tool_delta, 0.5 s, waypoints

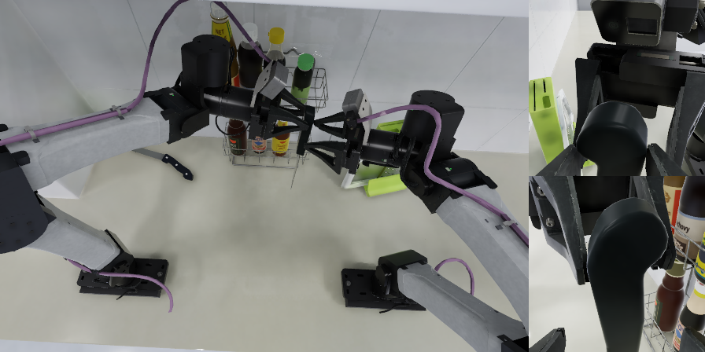R 109 402 327, -91 21 37, 38 1 93, 56. L 78 367 339, 98 12 -15, -15 -2 -99, 31. Camera 716, 2 86 51, 100 -3 0

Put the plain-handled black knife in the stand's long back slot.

R498504517497501501494 L501500500501500499469
